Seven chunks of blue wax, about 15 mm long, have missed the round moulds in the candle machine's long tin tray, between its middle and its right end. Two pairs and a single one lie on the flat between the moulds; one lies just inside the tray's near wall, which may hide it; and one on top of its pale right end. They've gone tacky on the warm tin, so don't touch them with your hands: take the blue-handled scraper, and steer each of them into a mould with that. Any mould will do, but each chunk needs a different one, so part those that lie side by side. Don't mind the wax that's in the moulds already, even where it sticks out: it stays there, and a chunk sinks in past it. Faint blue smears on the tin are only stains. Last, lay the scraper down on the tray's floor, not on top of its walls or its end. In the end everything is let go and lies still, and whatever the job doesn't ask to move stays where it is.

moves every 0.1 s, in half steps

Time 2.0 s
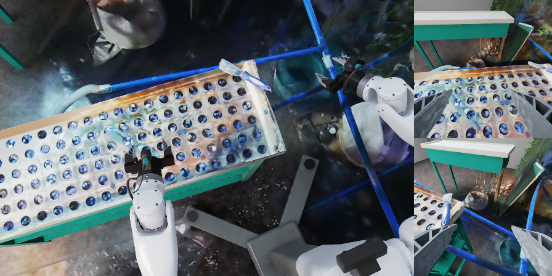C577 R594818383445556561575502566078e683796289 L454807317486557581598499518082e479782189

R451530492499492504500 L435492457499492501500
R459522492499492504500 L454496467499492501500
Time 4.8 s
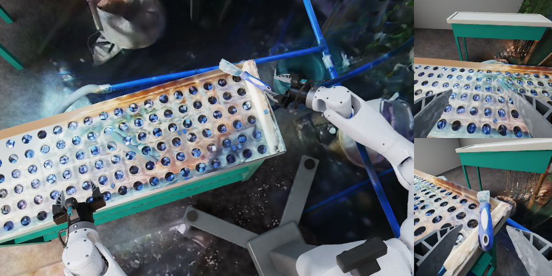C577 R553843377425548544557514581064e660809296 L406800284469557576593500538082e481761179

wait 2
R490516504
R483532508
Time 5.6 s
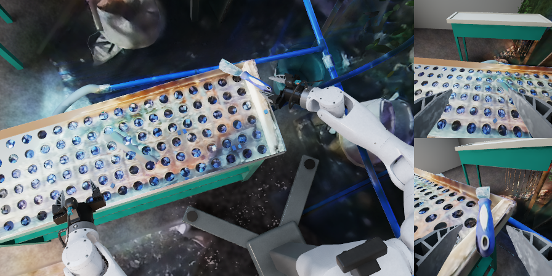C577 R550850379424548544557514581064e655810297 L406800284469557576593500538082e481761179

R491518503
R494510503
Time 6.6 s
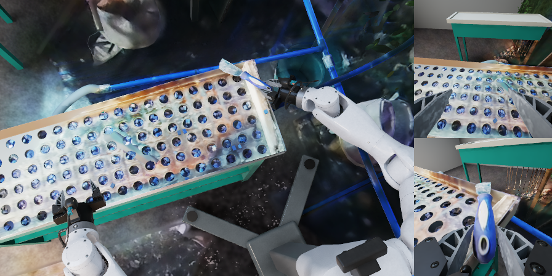C577 R547854380424548543556515582030e651811297 L406800284469557576593500538082e481761179

R500500500500500500470
R500500500500500500471
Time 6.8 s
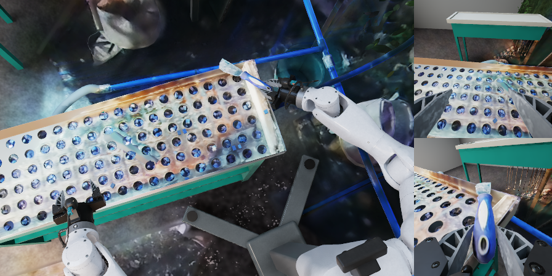C577 R547854380424548543556515582030e651811297 L406800284469557576593500538082e481761179

R500500500500500500471
R500500500500500500471
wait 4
R504474499
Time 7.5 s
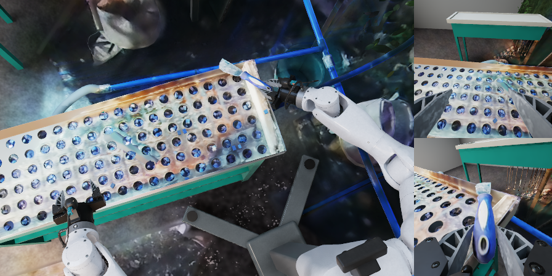C577 R547854380424548543556515582030e651811297 L406800284469557576593500538082e481761179

R509450497501500499490
R535450493506494494490
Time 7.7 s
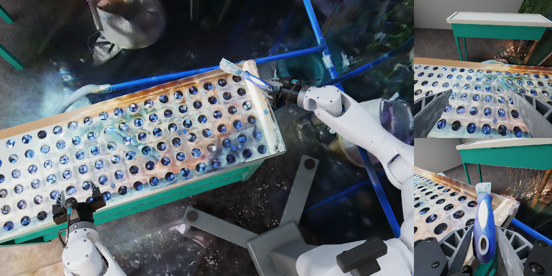C577 R548849378424549542555514583030e655809297 L406800284469557576593500538082e481761179

R560466487506490492490
R572480488506490489490
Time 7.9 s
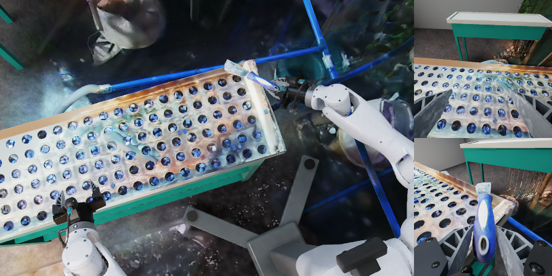C577 R554845377424550540552510585030e660807297 L406800284469557576593500538082e481761179

R571484487506490489490
R572480485506490489490
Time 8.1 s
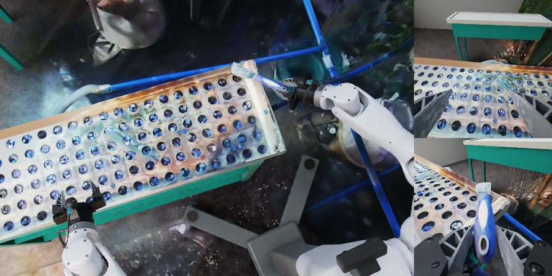C577 R561843375424552538548507587030e666804296 L406800284469557576593500538082e481761179

R571482484506490489490
R571482484506490489490
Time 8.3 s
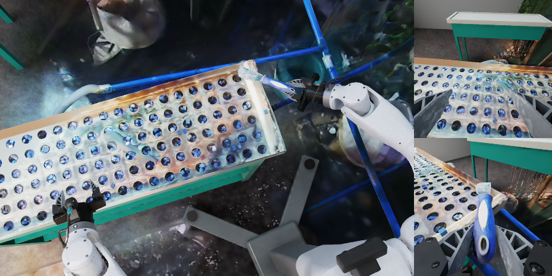C577 R567841373424554536545503589030e672801295 L406800284469557576593500538082e481761179

R572482482506490489490
R571482484507490487490
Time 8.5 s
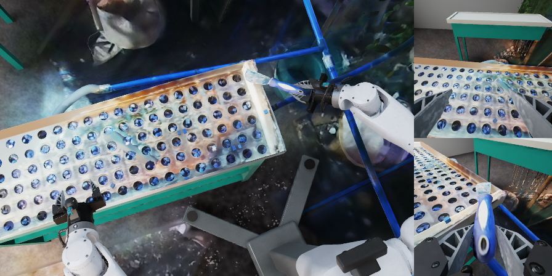C577 R574840371425557534541500591030e677797294 L406800284469557576593500538082e481761179

R570480480507490487490
R568480473507488487490
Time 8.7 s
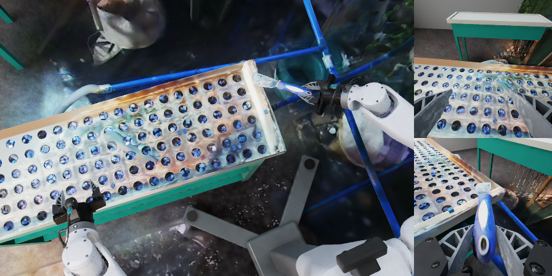C577 R580838368426559532537496593030e682793292 L406800284469557576593500538082e481761179

R565484472507488487490
R557490464507488487490
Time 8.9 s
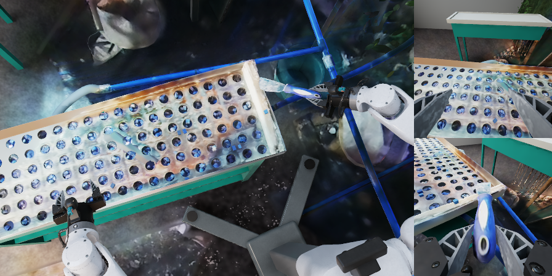C577 R586836365427561530532492594030e687789289 L406800284469557576593500538082e481761179

R546494458507488487490
R539498459504490487490
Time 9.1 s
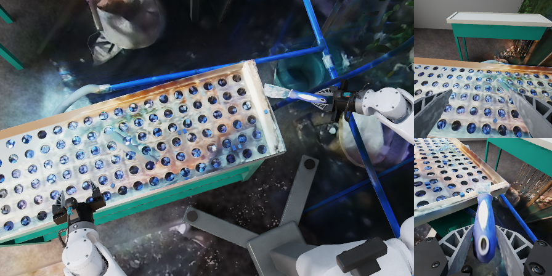C577 R590835360428564529528489595030e690785287 L406800284469557576593500538082e481761179

R526500475501494493490
R514502478501494496490
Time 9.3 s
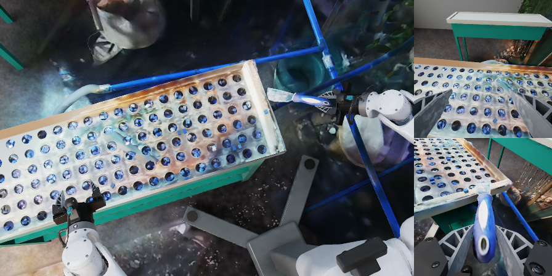C577 R592835358429565528526487596030e692783285 L406800284469557576593500538082e481761179

R510506473503494494490
R510506473503496494490
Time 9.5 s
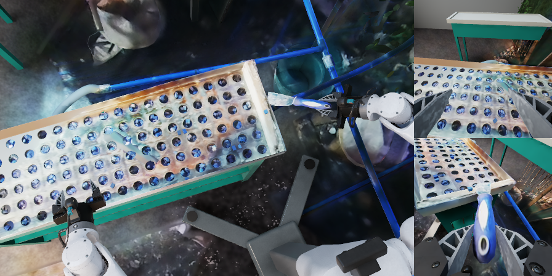C577 R593836355430566527524486596030e693782284 L406800284469557576593500538082e481761179

R509504480501496496490
R507504485
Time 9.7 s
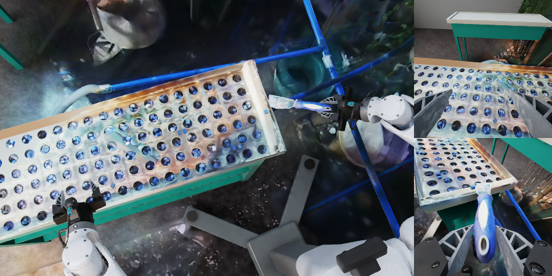C577 R594836353430567526522485596030e694780284 L406800284469557576593500538082e481761179

R506502486501498496490
R507504485
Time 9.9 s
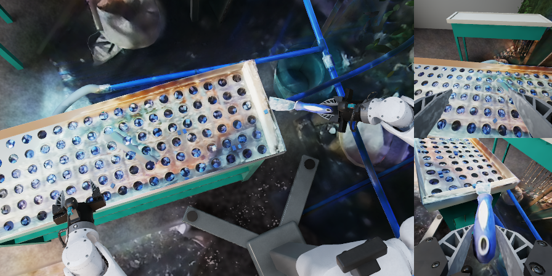C577 R594836352431567526521485596030e695780283 L406800284469557576593500538082e481761179

R506502486501496496490
R506504486
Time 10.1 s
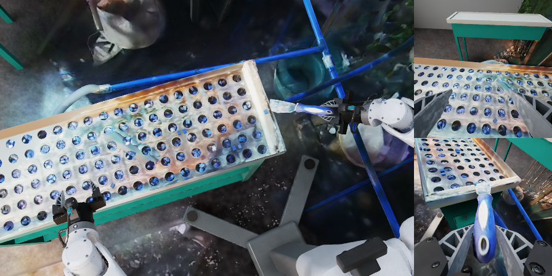C577 R594837351431568526520484597030e695779283 L406800284469557576593500538082e481761179

R501500493
R503500497
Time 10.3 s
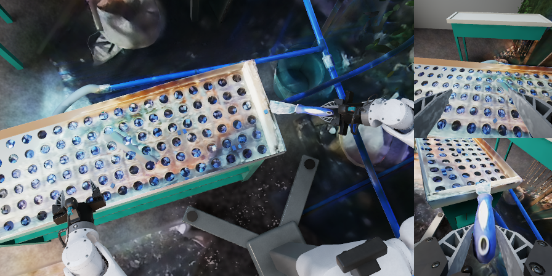C577 R594837350431568525519484597030e696779282 L406800284469557576593500538082e481761179

hold
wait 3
R497516500503500500490
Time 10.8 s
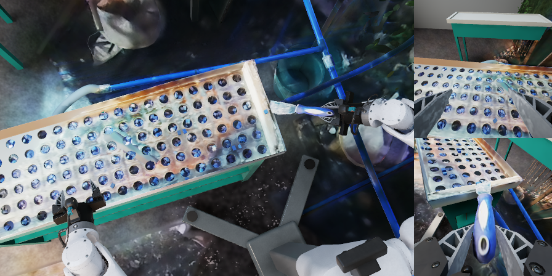C577 R595837350431568525520484597030e696778282 L406800284469557576593500538082e481761179

R493530499
R486526491
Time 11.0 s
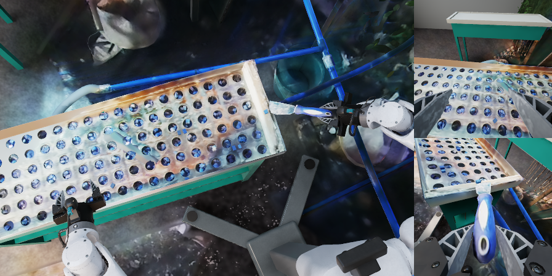C577 R594840350432568526520482596030e695780282 L406800284469557576593500538082e481761179

R483510494
R482502496
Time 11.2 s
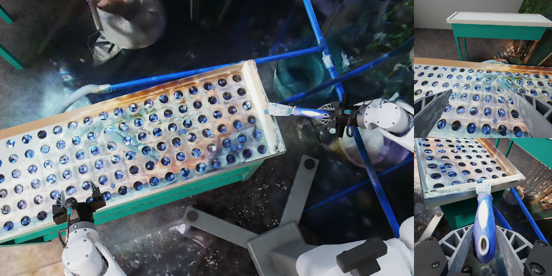C577 R593841349432568526520483596030e695781283 L406800284469557576593500538082e481761179

R480500494
R479500493
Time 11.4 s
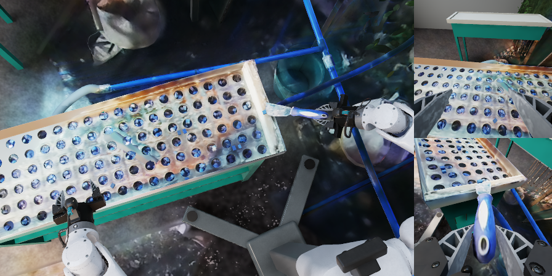C577 R591841349432568526520483596030e694782283 L406800284469557576593500538082e481761179

R479500493
R483486494
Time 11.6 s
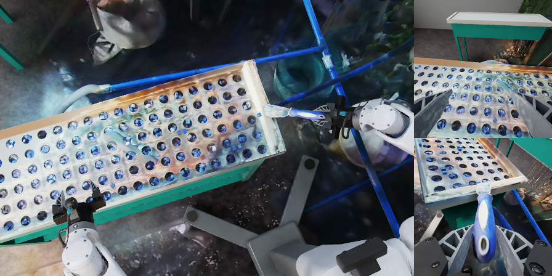C577 R589841348432568526520483597030e694782284 L406800284469557576593500538082e481761179

R487470493
R478464474497506494490
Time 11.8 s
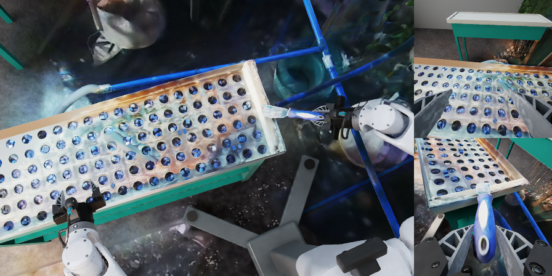C577 R588838346433569526521484596030e693782284 L406800284469557576593500538082e481761179

R468466456493514490490
R457466444492512491490
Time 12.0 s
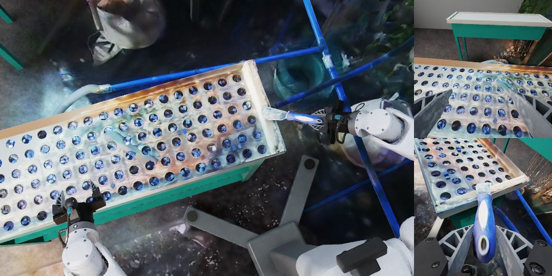C577 R585836342438573528526486595030e693783285 L406800284469557576593500538082e481761179

R454470444492512491490
R450470443493514493490
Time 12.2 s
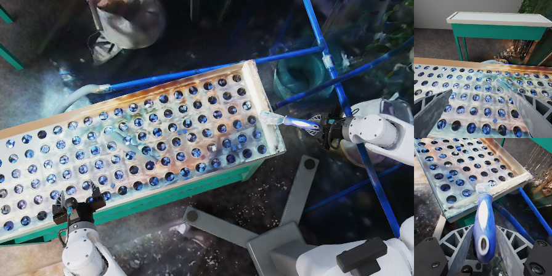C577 R582833337443577529532488594030e690785287 L406800284469557576593500538082e481761179

R448472441492512494490
R446478439489510494490e458490549
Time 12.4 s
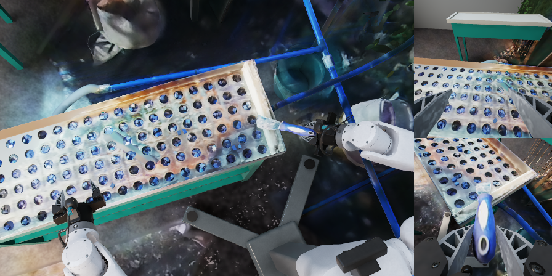C577 R578832332446579529536490593030e688788289 L406800284469557576593500538082e481761179

R445476444492512491490
R450470454497514489490
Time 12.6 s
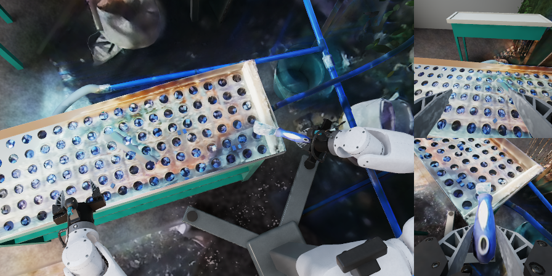C577 R573830325452583529543494590030e681787295 L406800284469557576593500538082e481761179

R444474448493512490490
R438482440490512490490e413478565
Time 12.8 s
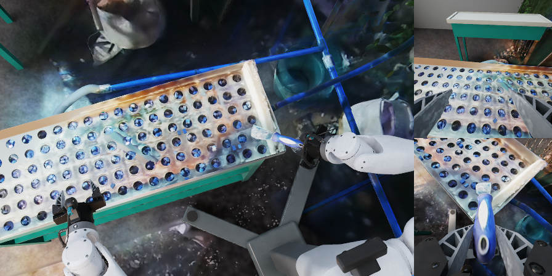C577 R568829319457586527548496588030e674787301 L406800284469557576593500538082e481761179

R437482444493512493490e410458563
R441482454496512490490
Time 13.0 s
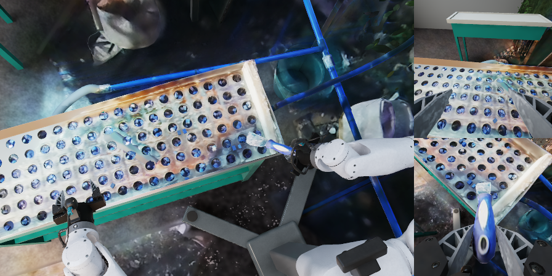C577 R563828314462589527553497584030e665783307 L406800284469557576593500538082e481761179

R441488454493512490490
R441492454492510491490
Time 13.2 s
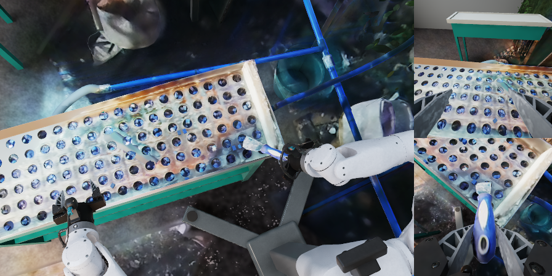C577 R558828309467591526558498581030e656781311 L406800284469557576593500538082e481761179

R461494468496506496490e436454523
R466496474499504496490e449446519
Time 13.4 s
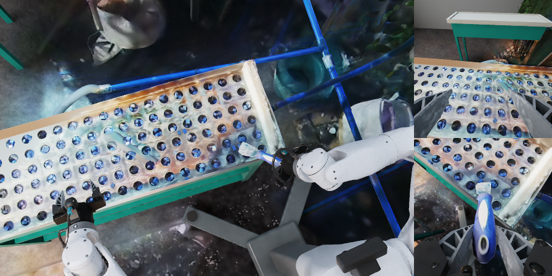C577 R554828306470592524560499580030e649778313 L406800284469557576593500538082e481761179

R473496484499508493490
R471496481499506496490
